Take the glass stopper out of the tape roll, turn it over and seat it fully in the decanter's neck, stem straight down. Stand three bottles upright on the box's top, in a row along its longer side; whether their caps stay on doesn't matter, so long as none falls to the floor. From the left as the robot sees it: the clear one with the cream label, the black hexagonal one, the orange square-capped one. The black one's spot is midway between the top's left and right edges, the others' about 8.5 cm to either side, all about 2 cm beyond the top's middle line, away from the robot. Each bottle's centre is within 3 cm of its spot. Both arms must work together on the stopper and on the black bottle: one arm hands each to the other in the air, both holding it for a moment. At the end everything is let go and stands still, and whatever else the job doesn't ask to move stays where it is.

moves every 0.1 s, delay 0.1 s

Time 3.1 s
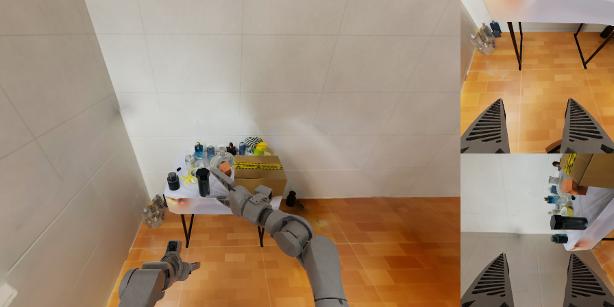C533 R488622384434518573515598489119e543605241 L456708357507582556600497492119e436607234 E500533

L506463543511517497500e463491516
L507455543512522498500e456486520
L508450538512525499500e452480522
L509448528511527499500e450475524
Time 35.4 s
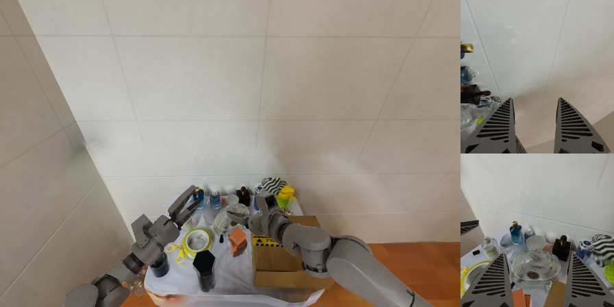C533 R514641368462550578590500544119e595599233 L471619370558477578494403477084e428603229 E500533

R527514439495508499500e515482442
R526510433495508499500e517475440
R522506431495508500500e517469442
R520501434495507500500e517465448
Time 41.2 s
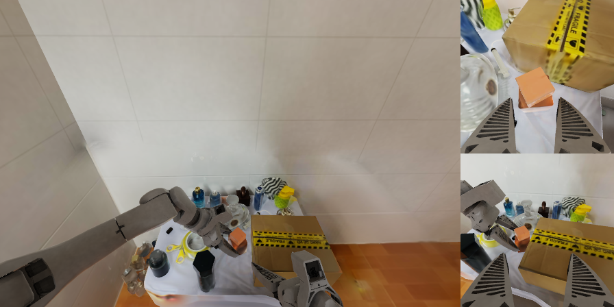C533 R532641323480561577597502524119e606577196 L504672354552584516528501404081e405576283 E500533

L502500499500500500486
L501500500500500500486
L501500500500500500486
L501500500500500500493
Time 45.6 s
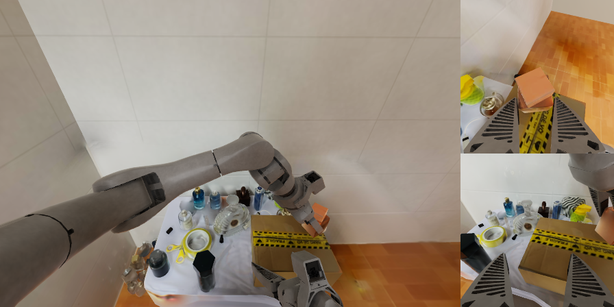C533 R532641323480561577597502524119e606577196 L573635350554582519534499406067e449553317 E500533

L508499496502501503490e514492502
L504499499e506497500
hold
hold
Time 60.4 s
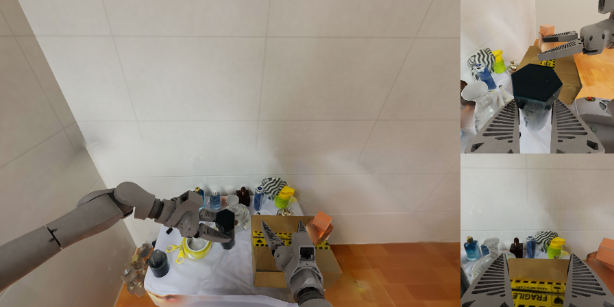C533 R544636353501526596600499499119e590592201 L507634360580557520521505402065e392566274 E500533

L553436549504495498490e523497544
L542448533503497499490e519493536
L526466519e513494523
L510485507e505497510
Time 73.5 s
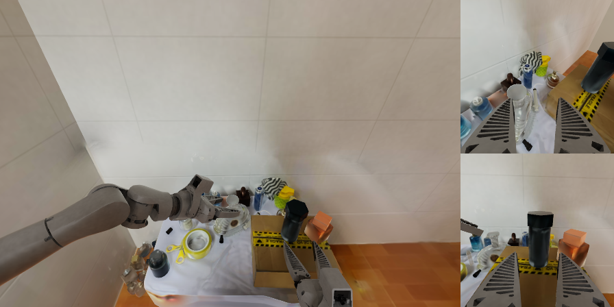C533 R553634331501525597600497500079e598575186 L489640372555561558575494434084e386561265 E500533

L390560497496473506500e486483467
L404548490497478507500e490483475
L424535487498483507500e493485483
L454522489499491505500e496491490
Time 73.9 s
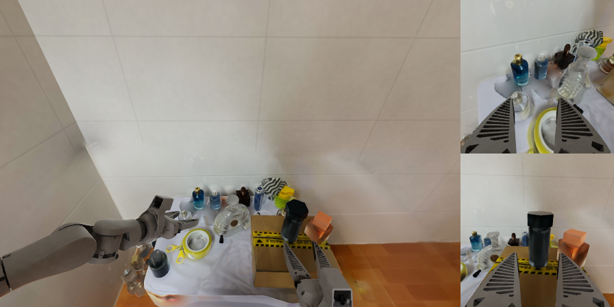C533 R553634331501525597600497500079e598575186 L451658372528566570593500463084e382556255 E500533

L480511493499497502500e498496495
L493505496
L498502498
L499502498
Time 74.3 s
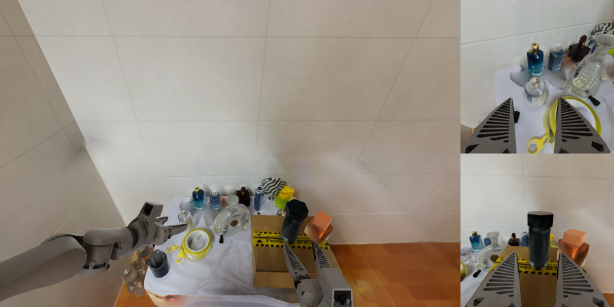C533 R553633331501525597600497500079e598575186 L446660370525566570594501465084e381554253 E500533

hold
hold
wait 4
L502504505
L503507509
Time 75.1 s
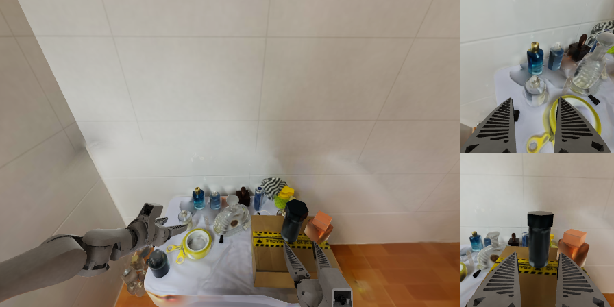C533 R553633331501525597600497500079e598575186 L446661370525567570594501465084e381556254 E500533

L505509511
L505508512
L505508512
L505508511e507517503
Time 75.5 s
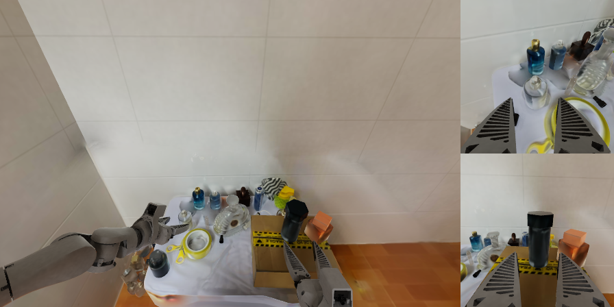C533 R553633331501525597600497500079e598575186 L447665374525567570594501465084e383561255 E500533

L505508511e508517503
L506509510
L506510511
L506509511
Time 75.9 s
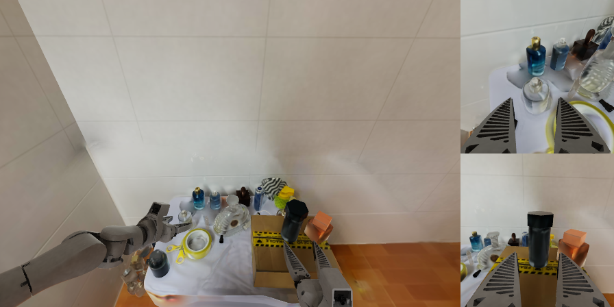C533 R553633331501525597600497500079e598575186 L449669378525567570594501465084e386567257 E500533

L505507511
L505506509
L504506508
L504506507
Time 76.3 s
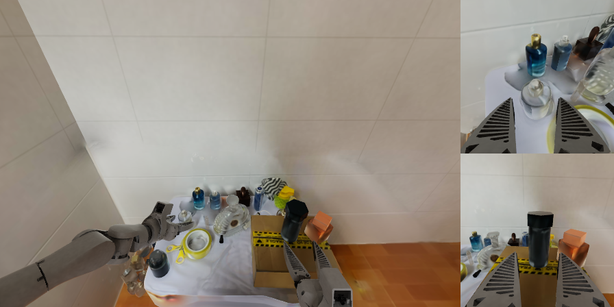C533 R553633331501525597600497500079e598575186 L450672382525567570594501465084e389570259 E500533

L504505506
L504504505
L503502503500500500493
L502501501500500500493
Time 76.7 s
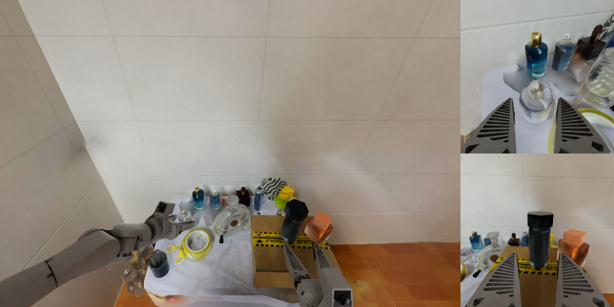C533 R553633331501525597600497500079e598575186 L450674384525566570594501466082e390572261 E500533

L502501500500500500486
L502501500500500500486
L502500500500500500486
L501500500500500500486
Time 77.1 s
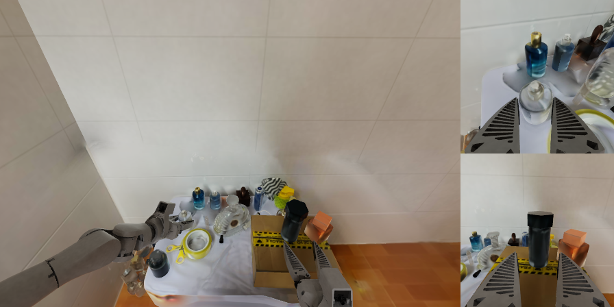C533 R553633331501525597600497500079e598575186 L451674384525566570594501466062e390572261 E500533

L501500500500500500486
L501500500500500500493
L500500500500500501493
L500494500500500501493
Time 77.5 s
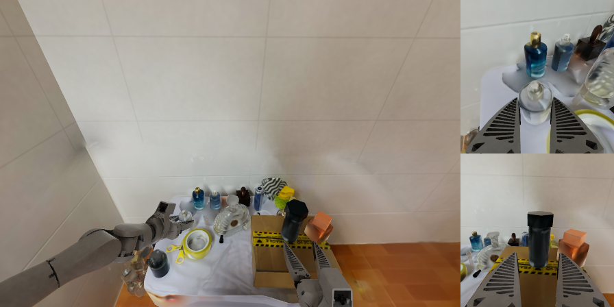C533 R553633331501525597600497500079e598575186 L451674384525566570594501466061e390572261 E500533

L500488499
L500483500
L499484500
L499488500
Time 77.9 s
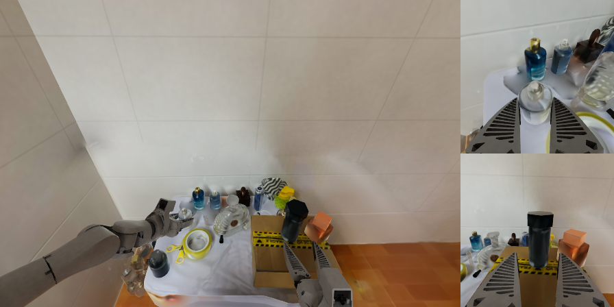C533 R553633331501525597600497500079e598575186 L451668384525567570594502466061e389570261 E500533

L499494500
L500498499
hold
hold
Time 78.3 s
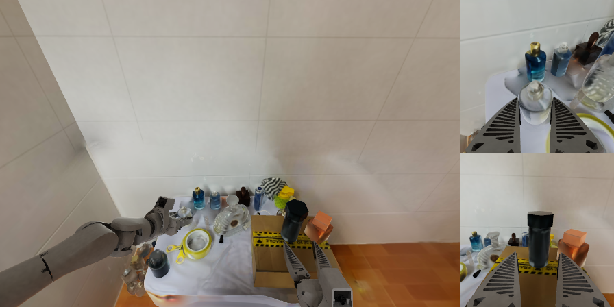C533 R553633331501525597600497500079e598575186 L451668384525567570594502466061e388569261 E500533

hold
L500498500
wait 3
L512485505501502498490e499497503
L541450513503505496490e499491511
L572410517506510495490e498485520
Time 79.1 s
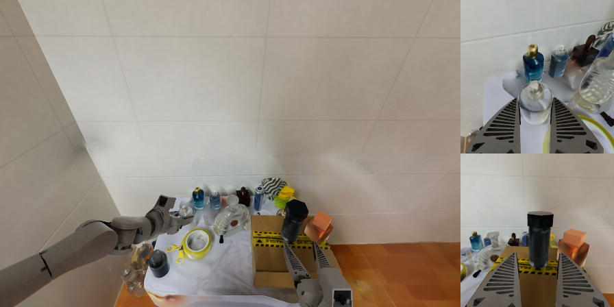C533 R553633331501525597600497500079e598575186 L458661385528566570593499463061e388567263 E500533

L586389508509515497490e498480524
L577398495509516499490e498479522
L550431491506512501490e498484515
L520469496503505501490e499492507
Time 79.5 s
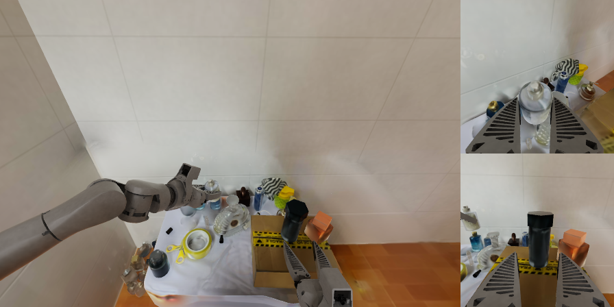C533 R553633331501525597600497500079e598575186 L487624384544558569584500446061e387562269 E500533

L503491501
hold
hold
hold
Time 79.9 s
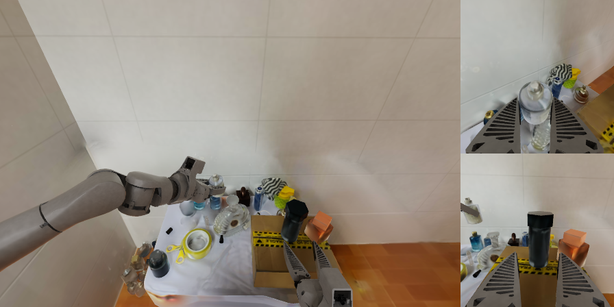C533 R553633331501525597600497500079e598575186 L488622384544558569584502446061e388561272 E500533

hold
L511504494499501500490e503504503
L537517479497505501490e512513513
L570527460495511501490e523523524
L590525447495516502490e533526532
L593517442498518504490e538523536
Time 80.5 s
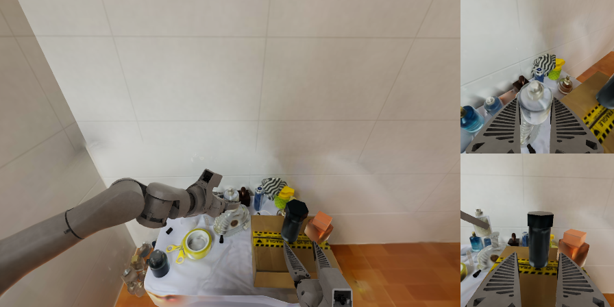C533 R553633331501525597600497500079e598575186 L511635368551565557576498435061e395567278 E500533

L579507447500517504490e536516532
L551498467502512503490e525509521
L522495489502505501490e511503509
L505496500
